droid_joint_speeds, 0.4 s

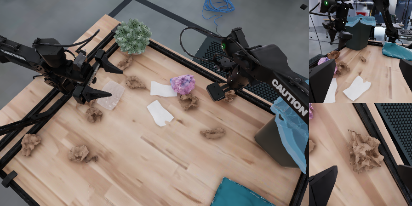R joints -34 130 117 -65 9 -7, 310 -76 97, 25 7 -97, 85 -50 18, 80. L joints 14 0 1 0 -4 -3, 65 225 183, 29 -96 -3, -95 -29 5, 80. Camera -110 -60 710, 33 25 -91, 57 -82 -1

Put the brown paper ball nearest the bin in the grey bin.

[0.00, -0.03, -0.12, 0.13, 0.00, 0.68, 0.00, 0.00, 0.00, 0.00, 0.00, 0.00, 0.00, 0.00]
